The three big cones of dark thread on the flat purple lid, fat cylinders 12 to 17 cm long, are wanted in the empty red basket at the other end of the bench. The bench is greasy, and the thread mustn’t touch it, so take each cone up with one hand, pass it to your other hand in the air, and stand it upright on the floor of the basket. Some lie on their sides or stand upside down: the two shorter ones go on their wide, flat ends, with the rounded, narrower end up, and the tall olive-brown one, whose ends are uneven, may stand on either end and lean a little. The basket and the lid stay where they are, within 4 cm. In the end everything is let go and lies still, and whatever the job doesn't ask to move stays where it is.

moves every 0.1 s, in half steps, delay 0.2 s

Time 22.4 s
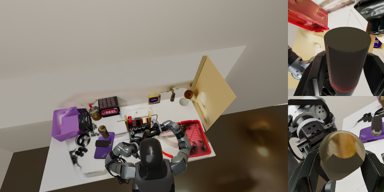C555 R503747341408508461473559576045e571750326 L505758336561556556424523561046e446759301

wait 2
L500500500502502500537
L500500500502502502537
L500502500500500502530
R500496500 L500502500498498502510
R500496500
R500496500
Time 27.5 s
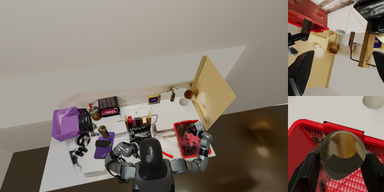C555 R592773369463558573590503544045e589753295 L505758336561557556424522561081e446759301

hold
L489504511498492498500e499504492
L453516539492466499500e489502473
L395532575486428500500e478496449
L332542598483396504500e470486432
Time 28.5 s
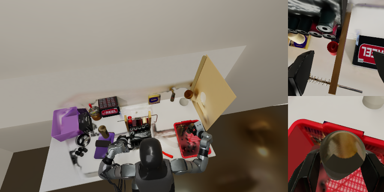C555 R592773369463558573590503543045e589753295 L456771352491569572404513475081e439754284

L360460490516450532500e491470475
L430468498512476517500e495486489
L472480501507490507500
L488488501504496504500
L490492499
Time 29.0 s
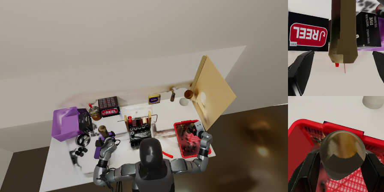C555 R592773369463558573590503543045e589753295 L429767351454559566418500443081e436747277

L490492499
L492492499
L494494499
L496498500
hold
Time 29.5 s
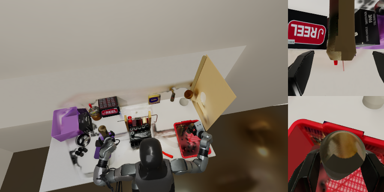C555 R592773369463558573590503543045e589753295 L428766351453558566418499442081e436747277

hold
hold
hold
R502512498 L495506507
R502524496 L490512517
R504532496 L487516523
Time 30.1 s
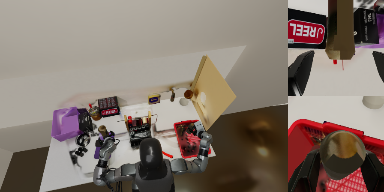C555 R592773369463558573590503543045e589754295 L427766351452558566419499442081e436747277

R505534494 L487518523
R505534494 L487520523
R503530494 L490518519
R502526500 L488518519
R500522502 L488518521
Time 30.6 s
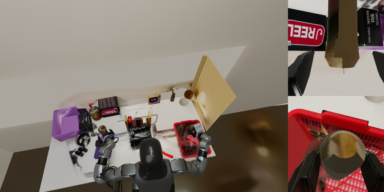C555 R592780368463558573590503543045e587756294 L424769356452558566419499442081e436748281

R500522504 L485520524
R497520506 L485522524
R497520506 L485522524
R498516504 L490518515
R497510506 L490516513
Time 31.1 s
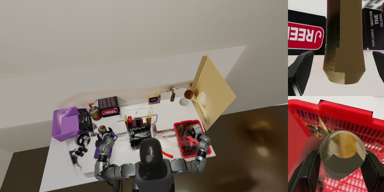C555 R592785368464558573590503543045e586757294 L421773361452558566419499442081e437749284

R495508507 L492514515
R495508506502500500538 L496508514502502498460
R496508502500500500538 L499504508500502498460
R498506500500500500532 L502500504500502500460
R500502500500498500512 L504500502500500500460
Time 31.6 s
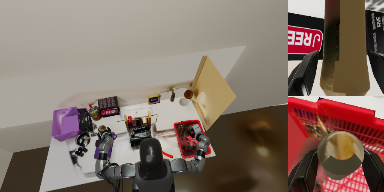C555 R592786369464557574590502543069e585758295 L419776363452558566418499442059e437750286

L504500502500502500460
L504500502500502500460
L504500502
hold
hold
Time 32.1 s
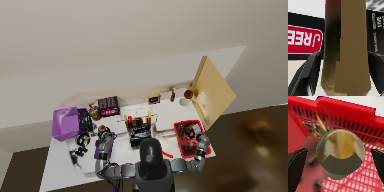C555 R592787369464557574590501543081e585758295 L419776363452558566418499442059e437749287

hold
R498488500 L502488500
R500476500 L502476500
R500474500 L500472500
R500472498 L498470502
R498470498 L498470502
R500464498 L500468502
R500464498 L498468502
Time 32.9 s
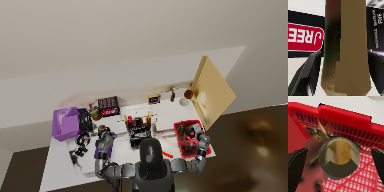C555 R592782369464558573590501544081e587757295 L420772363453559566418498443059e436748287

R500464498 L498470502
R500464498 L498470502
R500474498 L498476500
R498472498 L498476500
R500470498 L498472502
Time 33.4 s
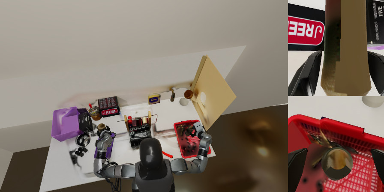C555 R592775369464558573590500544081e589754295 L420767363453559566418498443059e435745288

R500462500 L498468502
R500462500 L496470502
R498462500 L496472500
R498462500 L496472500
R500470500 L496476500
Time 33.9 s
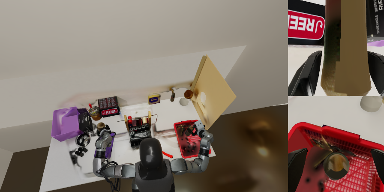C555 R593768369464558573590501544081e590751296 L420763363453558566417498444059e435743288

R500480500 L494484499
R500492500 L494490499
R500494500 L494492499
R500496500 L494492499
R500496500 L496492500
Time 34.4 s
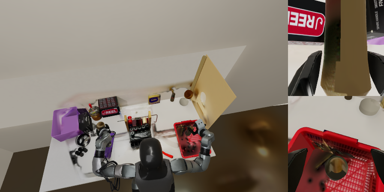C555 R592765369464558573590501544081e591750296 L420761363454559566417498444059e435742289

R500496500 L496494500
L498496500
hold
hold
hold
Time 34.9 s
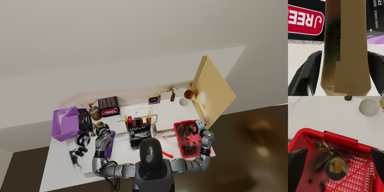C555 R592764369464557573590501543081e591750296 L419760363453558566418499443059e435741289

hold
L504490504504500498490e500500502
L513462512515504494490e500498504
L526422519528510487490e499496506
L542380523542516481490e499494508
L555346516555522478490e499492510
L563322499563528477490e499492510
L567310475567534479490e501492510
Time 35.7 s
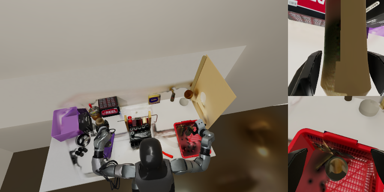C555 R592764369464557573590501543081e591750296 L425741367463545581415520450059e435740290

L568306451570536484490e501492510
L566320431568536490490e501494508
L560344416563534495490e501494508
L552376413554530500490e501496506
L541412426540524501490e502498504
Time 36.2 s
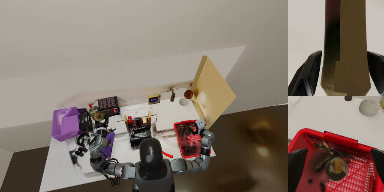C555 R592764369464557573590501543081e591750296 L438698357488498599412546490059e434738292

L528450451524516501490e500500504
L514482480510508501490e500500502
L506502499
L503508506
L503510508
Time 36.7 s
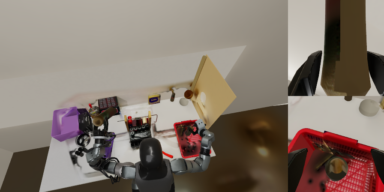C555 R592764369464557573590501543081e591750296 L443685346498477597411545509059e434738293

L503512508
L503512508
L501510508
L501506506
L500504504
hold
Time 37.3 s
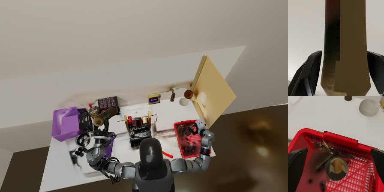C555 R592764369464557573590501543081e591750296 L444686346499478598411545509059e435738293

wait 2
L507512509496504500490e502504502
L531544532486516500490e505518507
L568590556474532501490e511538513
L611632567466550502490e518556518
L648654557462564500490e526568519
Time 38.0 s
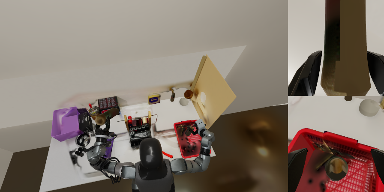C555 R592764369464557573590501543081e591750296 L448693352507486599413547513059e436742294

L676656528462574496490e532570518
L688640495467578492490e539568514
L679610466473574487490e539560509
L649576451481562488490e534548506
L598542457491542489490e524532501
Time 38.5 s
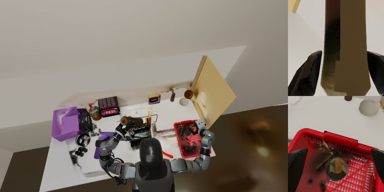C555 R592764369464557573590501543081e591750296 L484726357558509581431559542059e442755297

L547514475499522494490e512514501
L517502492500508498490
L504496496
L502496498
L500494498
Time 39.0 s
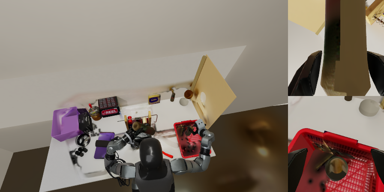C555 R592764369464557573590501543081e591750296 L497732352571510569442564550059e446760297

L502494498
L502494498
L500494498
hold
hold
R494502501500498500500e500502500
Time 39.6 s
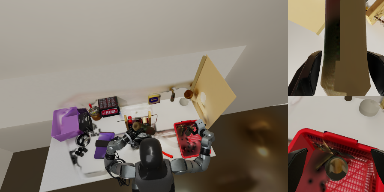C555 R592764369464557573590501543081e591750296 L497731351572510569443564551059e446760298

R474510501502490498500e496508498
R444518500508476497500e491520493
R410522498514462498500e483530486
R380522492522452499500e478538481
R353512481530444501500e472542479
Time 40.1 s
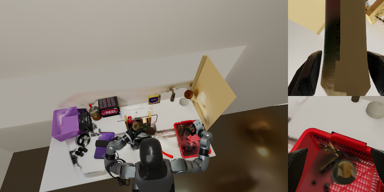C555 R584767369456555571585500553081e589753294 L497731351572510569443564551059e446760298

R335498467539438509500e467544474
R322476453547436515500e463542472
R323454442552440522500e461540471
R333434429553444528500e457536471
R352418421555450532500e457532473
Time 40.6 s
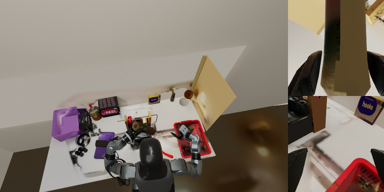C555 R551767361425532558556486581081e582762289 L497731351572510569443564551059e446760298

R377410417552458534500e461526473
R404414423546466534500e465520476
R431424434537474528500e472514483
R457448455524484521500e481510488
R475472473511490511500e491504493
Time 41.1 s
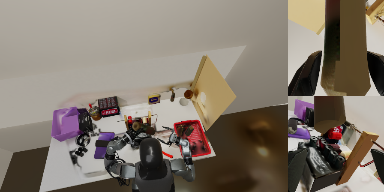C555 R527750346408494539538465585081e574767284 L497731351572510569443564551059e446760298

R487490486503494506500
R491496493
R493496493
R493498495
R493498495
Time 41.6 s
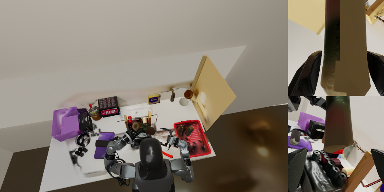C555 R524746343407489536537462585081e572768283 L497731351572510569443564551059e446760298

R494498495
R496500498
hold
hold
hold
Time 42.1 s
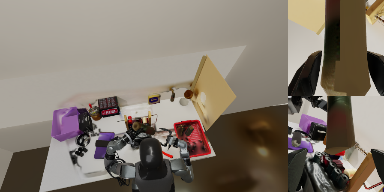C555 R524746343407488534536463585081e572768283 L497731351572510569443564551059e446760298

hold
R491498505 L506502499
R485494508 L510502497
R481494512 L513504495
R481494510 L512504497
R481496510 L510504497
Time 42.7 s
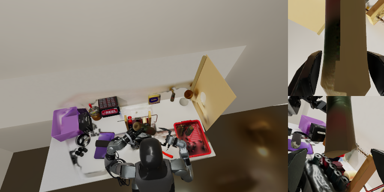C555 R522745344407487534537463585081e572769284 L498731351572509569443564551059e446760298

R483496508 L508504499
R485498508 L508504499
R487498507 L508504499
R487498507 L508504499
R487498505 L506504499
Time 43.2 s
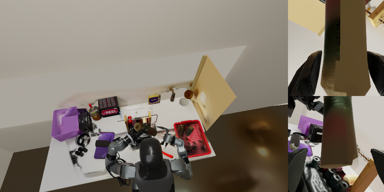C555 R518745346407487534537463585081e571769287 L500731350572509568443564551059e447761298

R487498505 L506502501
R489498505 L506502501
R489498505 L506504501
R489498505 L506504499e513510506
R489498505 L506504499e513510506
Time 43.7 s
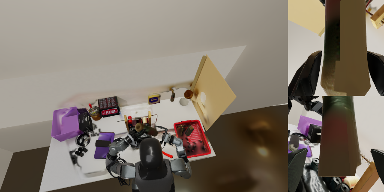C555 R516744346407488534537463585081e570770289 L501731349572509568443564551059e447762299

R489498505 L506504499
R489498505 L506506499
R489498505 L506504499
R489498505 L506504499
R489498505502500498500 L506502499
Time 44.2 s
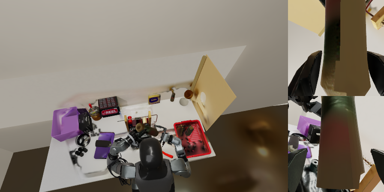C555 R514744347407488534537463586081e570770290 L502732349572509569443564551059e449763300

R494498503502500498460 L504502500
R496498504502500498460
R498500502500500498460 L502504502
R500500504500500498460 L502504502
R500498502502500498460 L502504500
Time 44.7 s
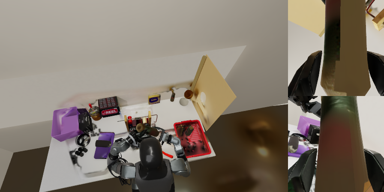C555 R513744348407488534536463586056e569770291 L503731349572509569443564551059e449763300

R500498502502500498460 L502504500
hold
hold
hold
hold
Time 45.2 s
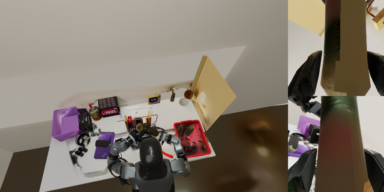C555 R513744348407488534536463586056e569770292 L503731349572509569443564551059e449763300

L500502500500500500523
L500502500500500500523
L500502500500500500519
hold
hold
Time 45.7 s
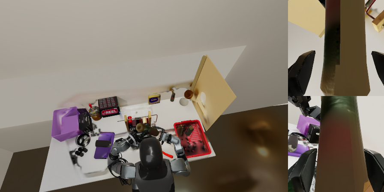C555 R513743348407488534536461585056e569770292 L503732349572509568443564551080e450763300

hold
hold
L491498493
L485498486
L482496480
L484494478
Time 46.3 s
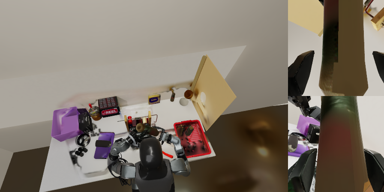C555 R513743348407488534536461585056e569770292 L501732349571509570442564550081e449763298

L486494480
L490496485
L489496487
L489498487
L491498487
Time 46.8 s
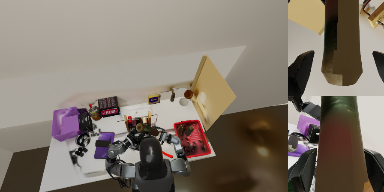C555 R513743348407488534536462585056e569770292 L498731345571509570443564551081e447763295

L491498487e502504498
L493498489e504504500
L493498489
L493500491
L493500491
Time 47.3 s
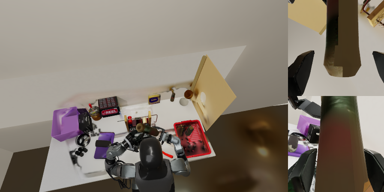C555 R513743348407488534536462585056e569770292 L496731343571508569443564551081e447763293

L493500493
L493500491
L493500491
L493500491
L493500491
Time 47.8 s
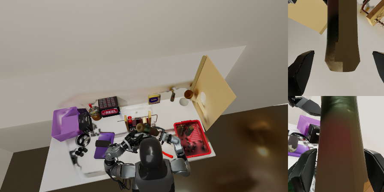C555 R513743348407488534536462585056e569770292 L495731341571509570442564551081e446763291

L493500491
L493500493
L496498496
hold
hold
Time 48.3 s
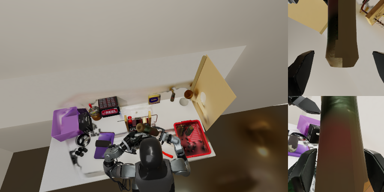C555 R513743348407488534536462585056e569770292 L493731340571509570442564551081e446763290

hold
hold
hold
hold
R506502505502502496490e502498500
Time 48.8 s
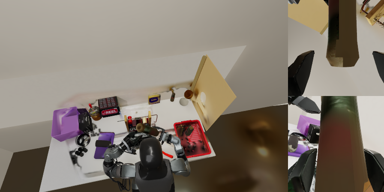C555 R513743348407488534536462585056e570770292 L493731340572509569443564551081e446763290

R523506513507508489490e512494499
R547510526517516474490e524488501
R574512539527526459490e536480500
R599508548536532446490e544474501
R621500550542536434490e552466502
